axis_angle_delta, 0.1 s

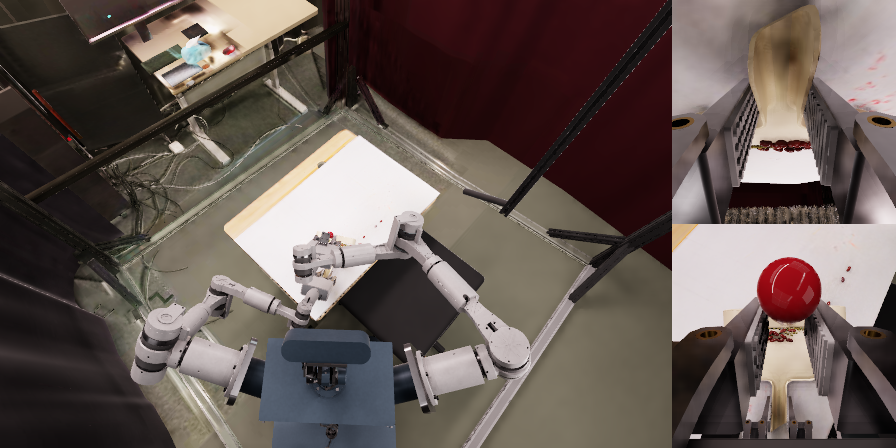R 419 25 269, 68 -16 -71, -23 -97 0, 21. L 378 44 26, 63 -16 -76, 24 97 0, 25. Camera -102 -26 1373, 46 3 -89, 3 -100 -1

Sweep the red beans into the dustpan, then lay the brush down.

right position: 4.3 -0.3 -1.3; rotation: 0.14 0.99 -0.08 5.7; gripper: 0.0
left gripper: 0.0
